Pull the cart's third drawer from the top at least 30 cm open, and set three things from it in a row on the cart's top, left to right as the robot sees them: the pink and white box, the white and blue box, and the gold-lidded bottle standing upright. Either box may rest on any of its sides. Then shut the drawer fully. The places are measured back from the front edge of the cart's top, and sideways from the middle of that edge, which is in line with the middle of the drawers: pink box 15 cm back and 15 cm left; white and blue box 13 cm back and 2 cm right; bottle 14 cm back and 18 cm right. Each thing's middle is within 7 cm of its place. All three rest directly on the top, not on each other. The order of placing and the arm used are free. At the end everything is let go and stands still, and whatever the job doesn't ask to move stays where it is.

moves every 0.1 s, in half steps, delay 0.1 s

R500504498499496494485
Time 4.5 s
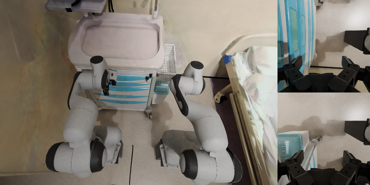C563 R580737368498600500494500400085e574654250 L453737374503600501500501400085e450654254

R499508494497494488485
R499516488494486477488
R498526484493482467500
R496534478490478459500
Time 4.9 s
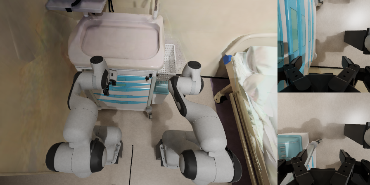C563 R581738368505600499499500400070e573654250 L453737374503600501500501400085e450654254

R495540473490478455500
R495542471488476453500
R497542472488476453500
R496542474488474453500
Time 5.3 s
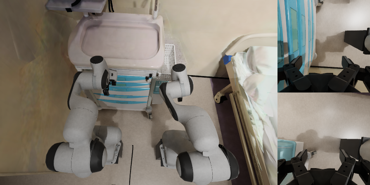C563 R580742365527596497511494401070e571654250 L453737374503600501500501400085e450654254

R496540474488474453500
R494540475488474453500
R492538477488474453500
R490538479488472455500
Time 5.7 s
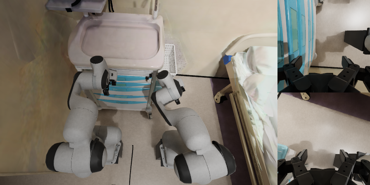C563 R579747362550587498523485404070e568654251 L453737374503600501500501400085e450654254

R488538481486472454500
R484536482486470454500
R481536484486470454500
R477534486484470456500
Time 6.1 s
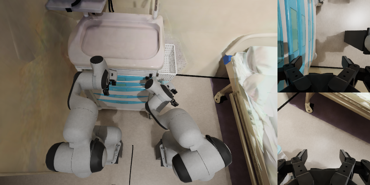C563 R576753360570571505535472410070e565652256 L453737374503600501500501400085e450654254

R477534488484470456500
R473534491484468456500
R469534493484468456500
R462534496486466458500
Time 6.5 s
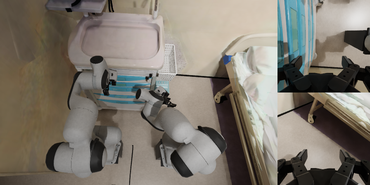C563 R572757359582556514543458420070e563650264 L453737374503600501500501400085e450654254

R454532500486466458500
R445530505490466461500
R439530508492466461500
R433530512496464461500
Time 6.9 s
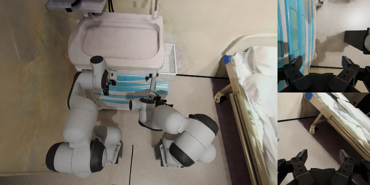C563 R567760359587541527547446430070e560648275 L453737374503600501500501400085e450654254

R428532513497464464500
R422536515499464466500
R418538516501464468500
R410540518505462470500
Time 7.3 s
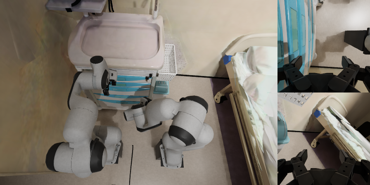C563 R557762362586523546549436440070e558649295 L453737374503600501500501400085e450654254

R406542517507462471500
R404540517509462471500
R406540517509462471500
R406536517511460469500
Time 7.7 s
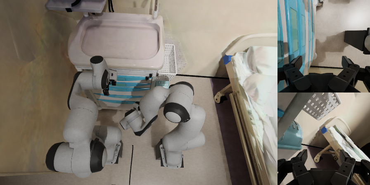C563 R544765365576508565551431449070e552657318 L453737374503600501500501400085e450654254

R408534519513460469500
R408530519513458469500
R408528519513458469500
R410524518513458467500
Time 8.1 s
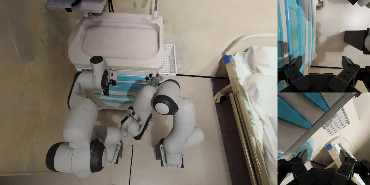C563 R528770369556493582552426458070e540668329 L453737374503600501500501400085e450654254

R410520518511460465500
R412518518509460465500
R412514518510460463500
R416510518508460463500
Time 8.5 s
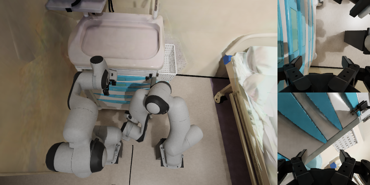C563 R515772373534482592549419466070e532675331 L453737374503600501500501400085e450654254

R418506518506460460500
R422502515504458460500
R426498513504458460500
R433496512500458460500
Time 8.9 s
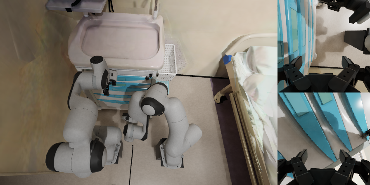C563 R503773376513476596541413473070e529678330 L453737374503600501500501400085e450654254

R435494512498460458500
R437488512494460457500
R439482512494460457500
R443478511494460457500
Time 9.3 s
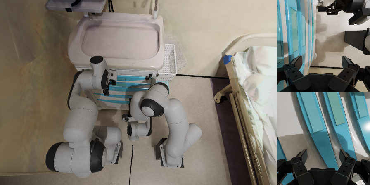C563 R493775379489477597529406481070e530676328 L453737374503600501500501400085e450654254

R449476507494464461500
R462478502495470467500
R470480499497476472500
R476484498496480476500
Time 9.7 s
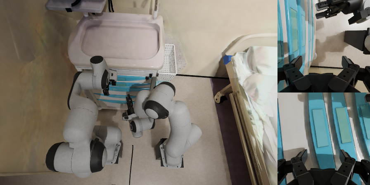C563 R484773381468484593514402488070e535668323 L453737374503600501500501400085e450654254

R480488498498482478500
R482490498498484482500
R488492499498486484500
R488492499498488484500
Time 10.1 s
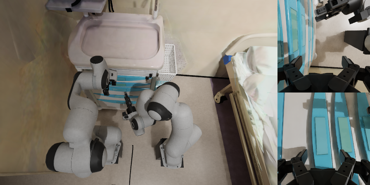C563 R480772382460488591507401490070e538664321 L453737374503600501500501400085e450654254

R488492499498488484500
R492492499497490486500
R498492500499492490500
R504494498499496492500e508484477
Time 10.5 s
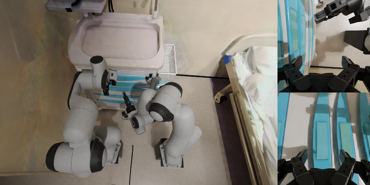C563 R477772382455491589502400491070e540662319 L453737374503600501500501400085e450654254

R506496499499496494500e506488480
R505496494499498494500
R503496492
R503494492
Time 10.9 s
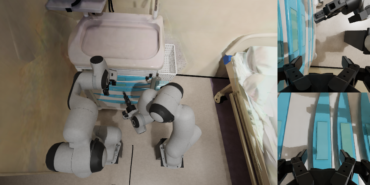C563 R478772382454493589501400492070e541661318 L453737374503600501500501400085e450654254

R502496496
hold
hold
hold
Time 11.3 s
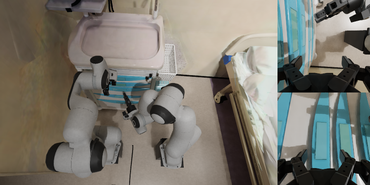C563 R478771382453493588499400492070e541660316 L453737374503600501500501400085e450654254

hold
R500504518
R501506534
R497508548
R495508552
R493510550500500504500
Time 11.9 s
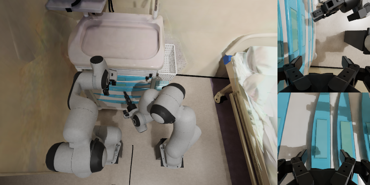C563 R479771385453493588499400492070e542660316 L453737374503600501500501400085e450654254

R494514540e484516519
R495518536e482518516
R491520529
R488520523
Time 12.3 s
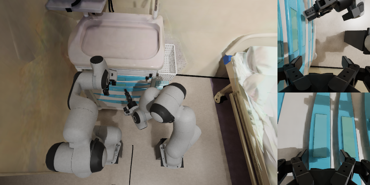C563 R480770390454493588498400491070e542660317 L453737374503600501500501400085e450654254

R488520523
R490520525
R490518523
R490518517e479516508
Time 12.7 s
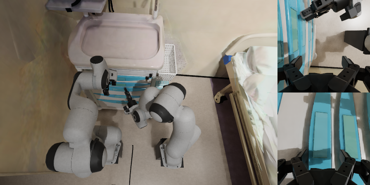C563 R479770393454492588498400491070e541661317 L453737374503600501500501400085e450654254

R491518513e477516508
R489518509
R489518507
R491518509498500504460
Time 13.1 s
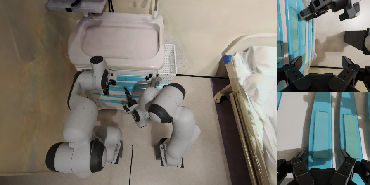C563 R479770393453493588499400491070e540661317 L453737374503600501500501400085e450654254

R493516511498500502460
R495514510500500502460
R497506508500500502460
R495502506500500502460
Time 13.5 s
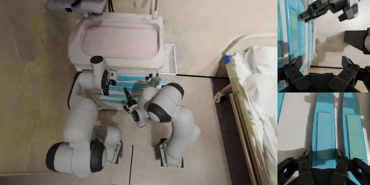C563 R479772394454493588499400492049e539662318 L453737374503600501500501400085e450654254

R495502506500500502460
R495502506500500502460
R495502506
R495502506
R495502506
R495502506
R495502506
R495502506
R495502506
R495502506
R495502487
R493502467
R494502439
R492502411
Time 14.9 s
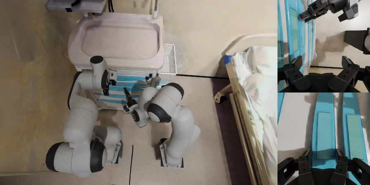C563 R479772394454493589499400492049e539662318 L453737374503600501500501400085e450654254

R491502385
R491502365
R490502356500492500490
R490502356500492500490
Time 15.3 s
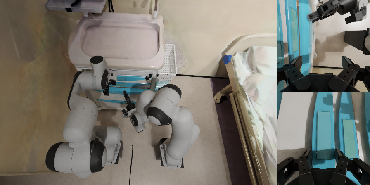C563 R478772384457492590500400491049e537662314 L453737374503600501500501400085e450654254

R489502358500492500490
R489502362500492500490e479492444
R491502365500492498490e481494444
R491502365500490498490
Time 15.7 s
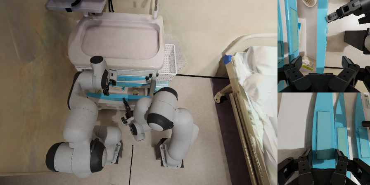C563 R478772369457492590500400491049e535661308 L453737374503600501500501400085e450654254

R491502367500490498490
R490502368500490498490
R490502370500490498490
R490502370500490498490
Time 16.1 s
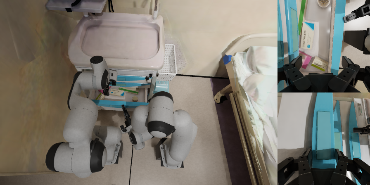C563 R477772354457492590500400491049e532661302 L453737374503600501500501400085e450654254

R490502370500490498490
R488502370500490498490
R490502372500492500490
R489502380500492500490
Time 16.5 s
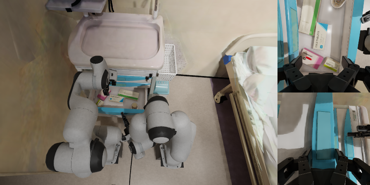C563 R477772339456492590500400491049e529661296 L453737374503600501500501400085e450654254

R491502407500494500490
R490502419498494500490
R491502429
R490502433
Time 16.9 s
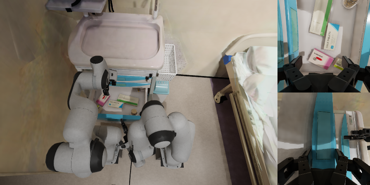C563 R476772327456492589500400491049e527663292 L453737374503600501500501400085e450654254

R490502435
R491502443
R491502449
R490502453
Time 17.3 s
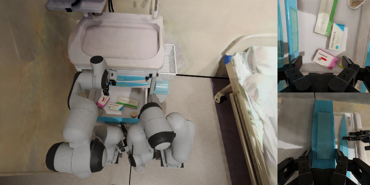C563 R476772321456492589500400491049e526663290 L453737374503600501500501400085e450654254

R492502455
R490502453
R490502453
R490502455
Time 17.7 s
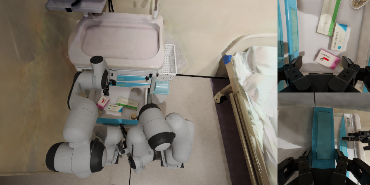C563 R476772319456492589500400491049e525664289 L453737374503600501500501400085e450654254

R492502461
R491502467
R493502471
R493502473
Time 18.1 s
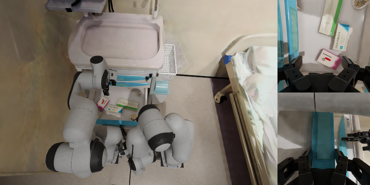C563 R476772317456492589500400491049e525664288 L453737374503600501500501400085e450654254

R493502473
R493502473
R493502473
R493502473
R493502473
R493502473
R493502473
R493502473
R493502473
R493502473 L501514492499502494487
R493502473 L502530484497504490487
R493502473 L505552472494506479490
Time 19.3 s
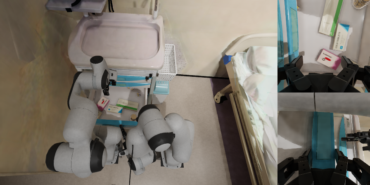C563 R476772317456492589500400491049e525664288 L453738373503600501500501400077e450654254

R493502473 L508572463493508473500
R493502473 L512584457491510467500
R493502473 L516588455491510465500
R493502473 L518588458493510465500
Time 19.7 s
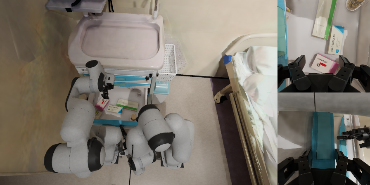C563 R476772317456492589500400491049e525664288 L452748367516599495496495400072e447654255

R493502473 L518586460493510465500
R493502473 L518586460493510465500
R493502473 L518582464493510467500
R493502473 L516562475494508475500
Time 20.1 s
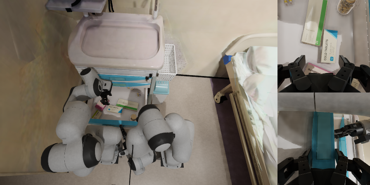C563 R476772317456492589500400491049e525664288 L453758361530595490492492401072e445654256

R493502473 L516554479496506480500
R493502473 L515546485498506482500
R493502473 L513544485498506482500
R493502473 L513540487498506484500
